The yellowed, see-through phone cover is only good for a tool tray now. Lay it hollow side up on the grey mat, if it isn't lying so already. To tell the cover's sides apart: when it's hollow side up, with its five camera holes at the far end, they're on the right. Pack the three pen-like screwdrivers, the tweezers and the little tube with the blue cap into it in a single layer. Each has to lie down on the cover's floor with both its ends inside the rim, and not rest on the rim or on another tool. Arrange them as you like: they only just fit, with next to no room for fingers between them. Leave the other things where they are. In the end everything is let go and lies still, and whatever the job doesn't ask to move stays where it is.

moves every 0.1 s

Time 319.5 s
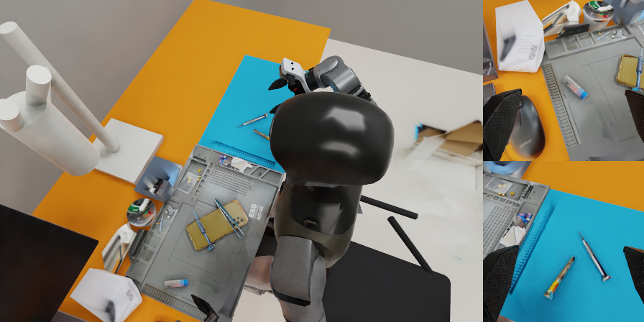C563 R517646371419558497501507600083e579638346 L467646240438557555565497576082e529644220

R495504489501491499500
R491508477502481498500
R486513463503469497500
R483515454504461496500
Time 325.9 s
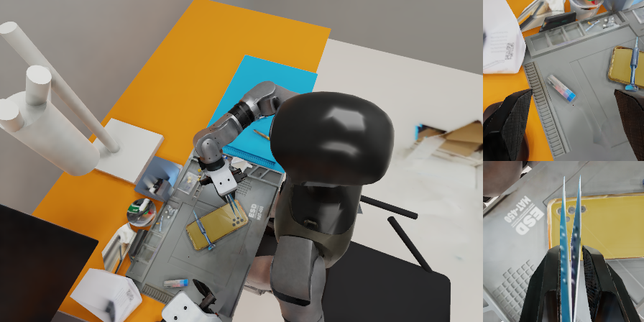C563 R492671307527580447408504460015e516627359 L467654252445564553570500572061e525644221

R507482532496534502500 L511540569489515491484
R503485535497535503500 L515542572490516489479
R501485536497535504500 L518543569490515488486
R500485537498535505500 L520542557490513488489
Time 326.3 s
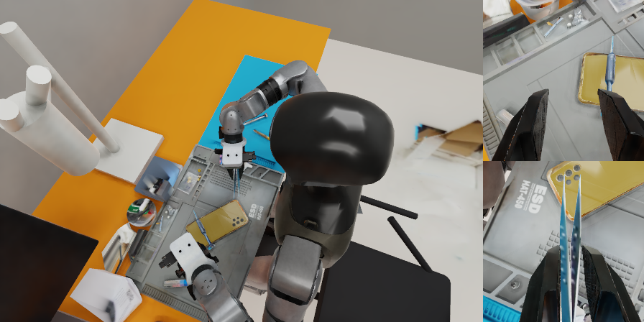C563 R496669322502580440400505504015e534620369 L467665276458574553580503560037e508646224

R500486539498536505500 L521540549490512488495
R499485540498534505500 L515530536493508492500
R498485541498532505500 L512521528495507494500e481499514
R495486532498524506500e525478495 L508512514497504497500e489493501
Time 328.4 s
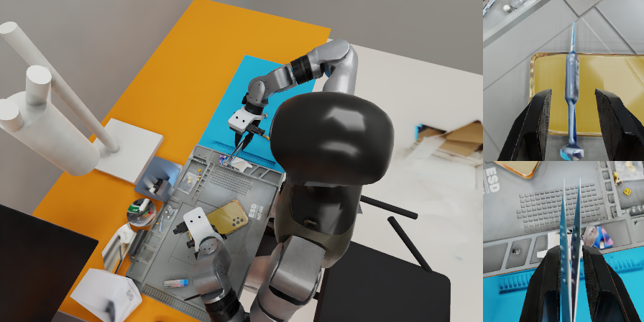C563 R497665342468579447415501553015e552607369 L472680289471582550586500551033e500647230

L498513500e500491490
L499513500
L501509502
L500504499
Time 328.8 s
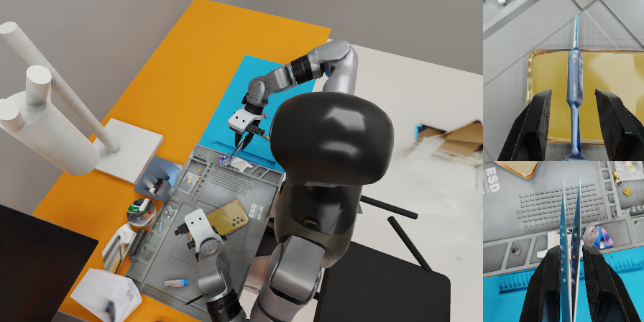C563 R497665342468579447415501553015e552607369 L471683289470581550586500551033e500645227

L500501499500500500476
L500501499500500499476
L500501499500500500487
hold
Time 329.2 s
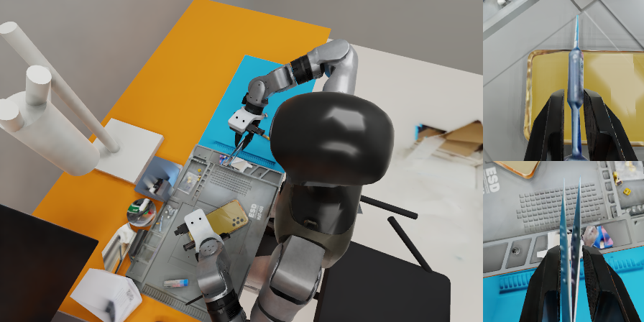C563 R497665342468579447415501553015e552607369 L471683289470581551586500551013e501645227

hold
hold
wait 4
L501491499
L500481499
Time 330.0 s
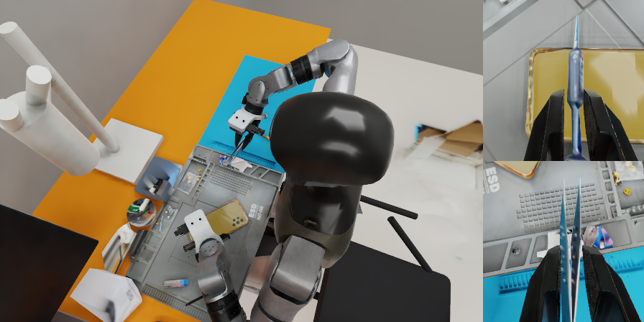C563 R497665342468579447415501553015e552607369 L472683288470582549586501551013e500644227

L502480504500513499500
L503482510501525500500
L503490510499534500500e475466494
L504493512500536500500
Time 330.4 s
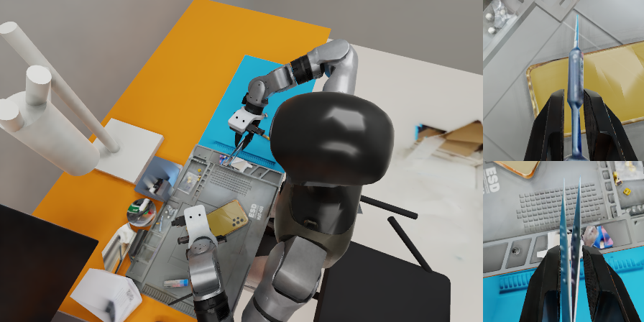C563 R497665342468579447415501553015e552607369 L472677290486583554597501524013e493637226

L504496512500537500500
L506497511500537500500
L505497510500538500500
L504497508500538500500
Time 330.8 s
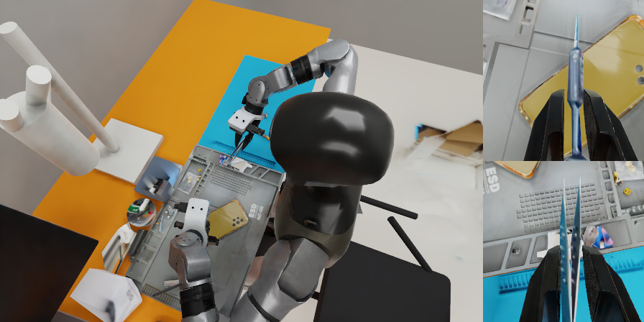C563 R497665342468579447415501553015e552607369 L474676293508583555599500485013e487630228

L502497508500538501500
L502496509500538501500
L502497509499538502500
L501498508499538502500
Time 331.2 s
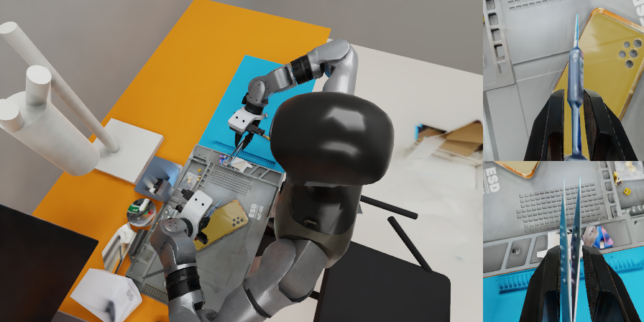C563 R497665342468579447415501553015e552607369 L476675296534584543579499439013e481629235

L500500507500534502500
L499500507501529502500
L498499505501517502500
L496496504501508502500
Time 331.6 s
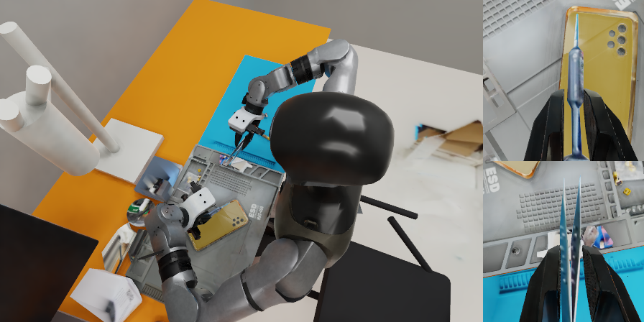C563 R497665342468579447415501553015e552607369 L478677297545584530557498418013e478631243

L496495503
L496494506502501501500
L497494506503501501500
L496493506503501501500
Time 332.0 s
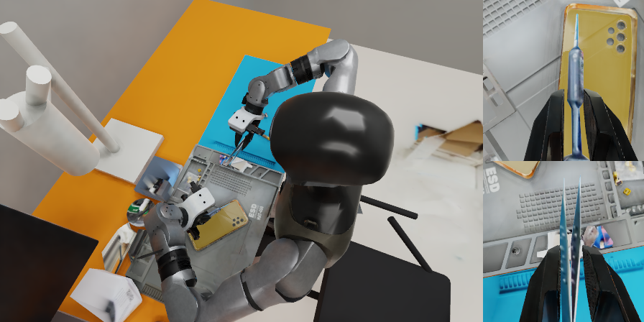C563 R497665342468579447415501553015e552607369 L477677297545584529556498417013e478631243

L497494504
L498496503
L500498502
L500498502
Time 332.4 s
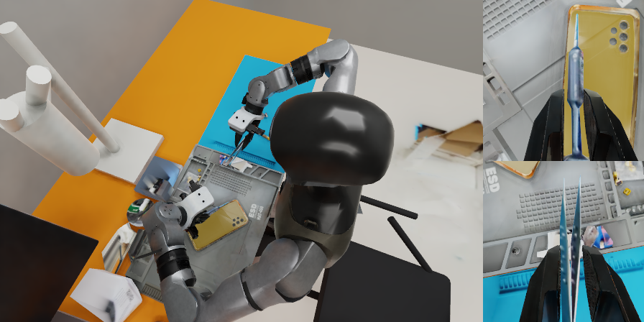C563 R497665342468579447415501553015e552607369 L476676298544584530556500417013e477630243

hold
hold
hold
hold
L501508497
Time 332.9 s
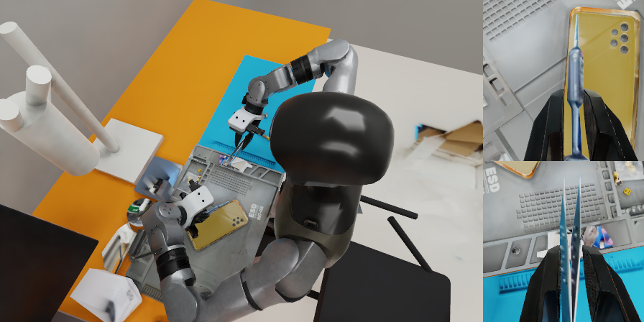C563 R497665342468579447415501553015e552607369 L476676298545584530556500417013e477630244

L501515493
L501520493
L500521495
L499518497
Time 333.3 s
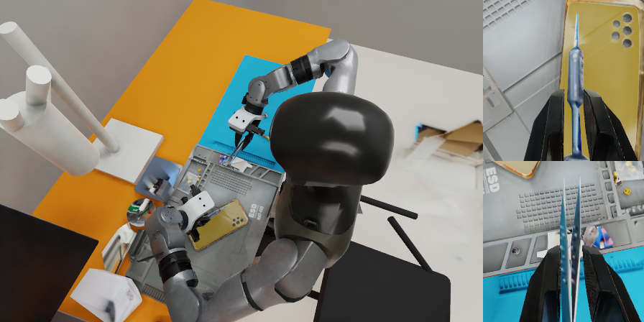C563 R497665342468579447415501553015e552607369 L477681297545584531556500417013e478632243

L500515497
L500510497e499498500
L501507497e499497500
L502504497
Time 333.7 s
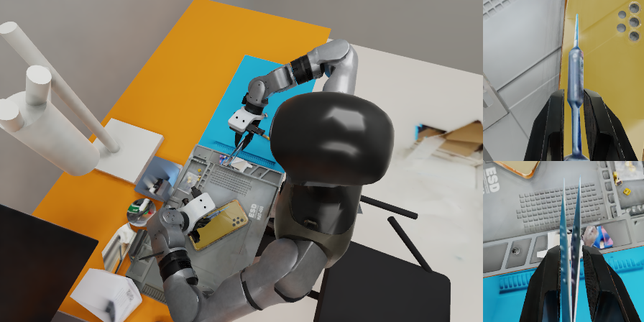C563 R497665342468579447415501553015e552607369 L477683297545584530556501417013e478633244

L501503498
L500502498
L500502498
hold
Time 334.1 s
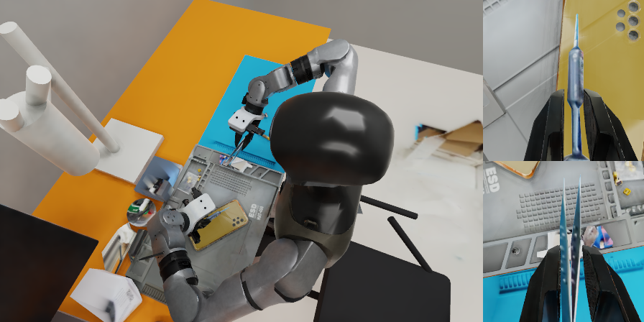C563 R497665342468579447415501553015e552607369 L477684296545584530556500417013e478633244

hold
hold
L500500499500499500506
L500500500500499500506
hold
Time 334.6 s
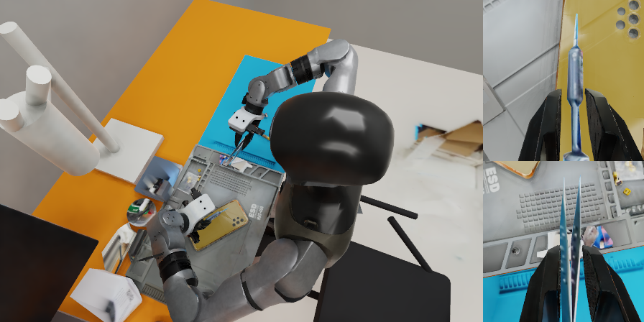C563 R497665342468579447415501553015e552607369 L476684296544584530557500418017e478632244

hold
hold
hold
L500496501
L500491501
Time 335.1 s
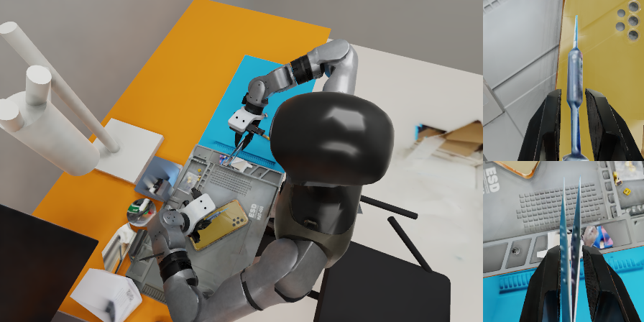C563 R497665342468579447415501553015e552607369 L477684296545584531557500418017e478632243

L499482499
L497474497500501501500
L491472484498506505500
L486473471497511508500
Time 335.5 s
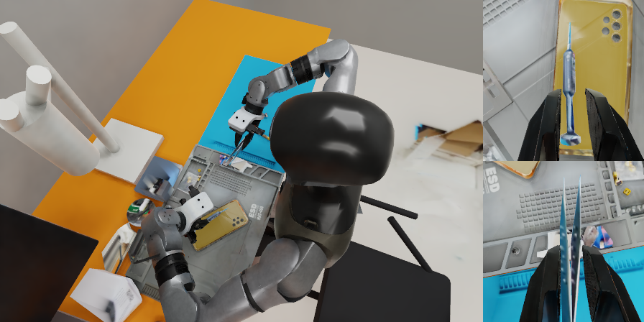C563 R497665342468579447415501553015e552607369 L476677295544585529555500417017e478629241

L478482452496519513511
L472490441495525517511e505477481
L467498435494527520512e505479483
L468502433493527519507
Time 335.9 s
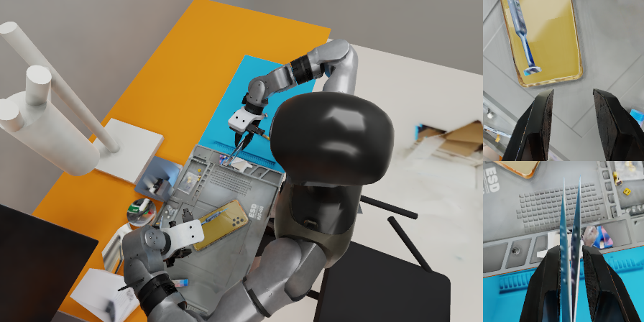C563 R497665342468579447415501553015e552607369 L467672277533593515533504406030e479621235

L474510441494522514506
L477513449495518512500
L483514462496511508500
L486512471497508507500
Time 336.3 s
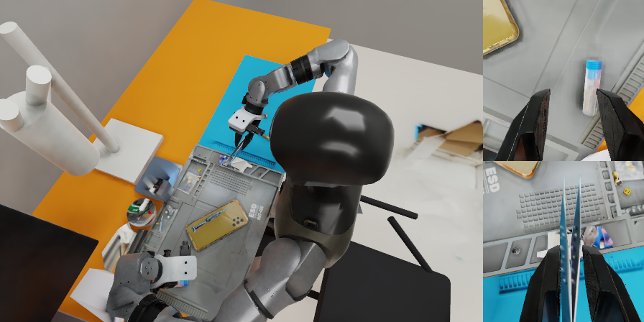C563 R497665342468579447415501553015e552607369 L460676259520598503509502400036e481620232

L492507482498503504500
L496504490
L498501495
L498501495
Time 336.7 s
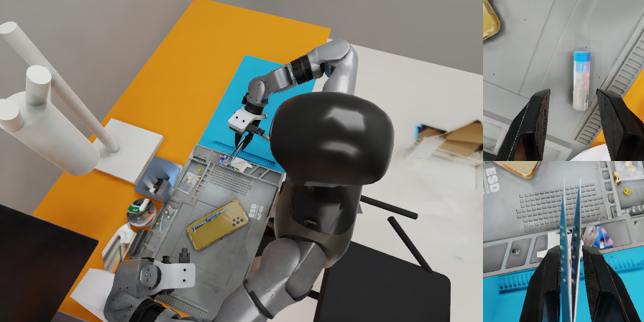C563 R497665342468579447415501553015e552607369 L458678256518598502506501400036e481621232

L499500496
L499500495
L499500496
L499500497
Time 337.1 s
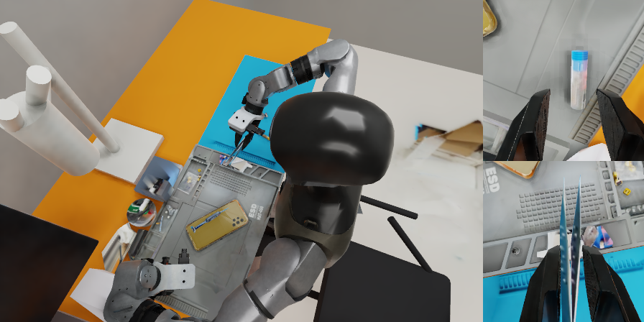C563 R497665342468579447415501553015e552607369 L458678256518598502507501400036e481620232

L499500498
hold
hold
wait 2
L502508498500500500494
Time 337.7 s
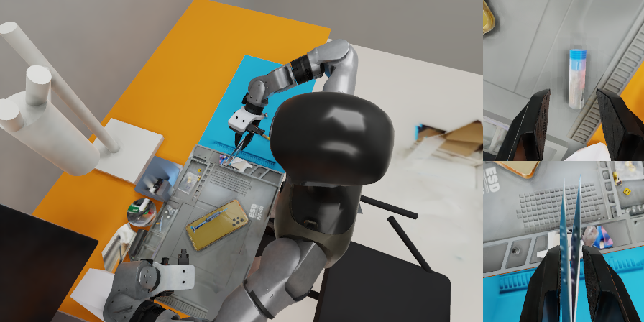C563 R497665342468579447415501553015e552607369 L458678255518598502507500400036e481620232

L503516497500500500494
L503519497500500500494
L501517499
L500514500
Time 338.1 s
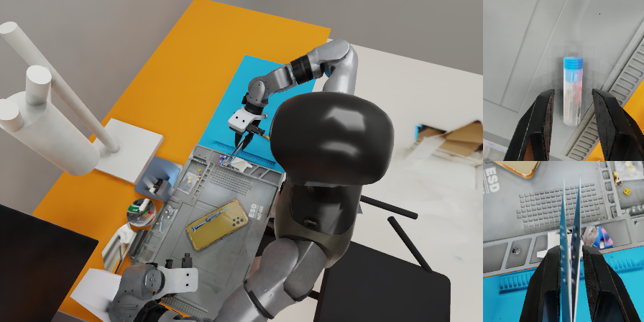C563 R497665342468579447415501553015e552607369 L459683254518598501508500400029e481623232

L500513500
L500508501
L500503500
L500501501500500500485
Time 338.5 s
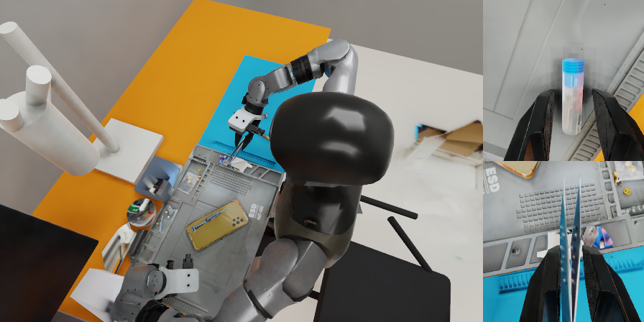C563 R497665342468579447415501553015e552607369 L459686254518598501508500400029e481624233

L501501501500500500485
L501501501501500500491
hold
hold
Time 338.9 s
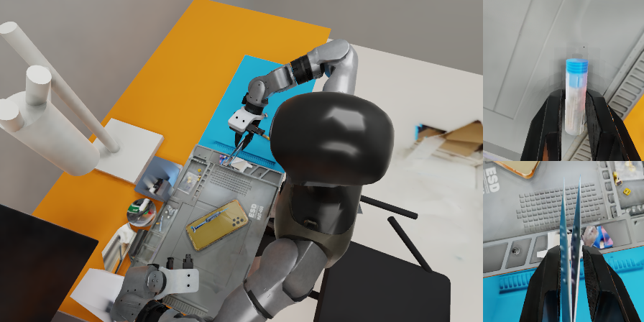C563 R497665342468579447415501553015e552607369 L459686254518598502508500400015e481624233

hold
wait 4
L500490500
L500479501
L506465507500498499500
